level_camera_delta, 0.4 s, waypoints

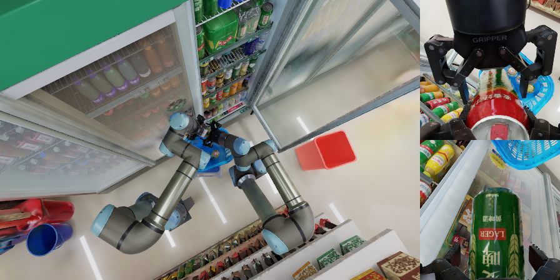R -35 1187 302, -62 66 42, -38 21 -90, 87. L -56 1145 301, 25 96 13, -46 24 -85, 66. Camera 2397, 0 98 21, 100 0 0

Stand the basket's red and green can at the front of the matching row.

R500500500500500500496 L501497500500500500459
